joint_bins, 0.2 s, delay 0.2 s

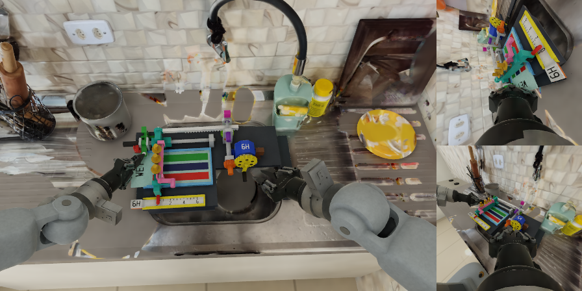R joints 43 9 -80 127 97 -42 7, 465 -177 176, 57 46 -68, 62 -78 -1, 26. L joints -46 -31 113 -117 -12 24 -6, 571 136 95, 76 -43 -49, -43 24 -87, 0. Camera 126 -62 952, 48 -2 -88, -4 -100 0

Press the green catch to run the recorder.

128 128 128 128 128 128 128 64 119 131 127 125 127 128 136 0
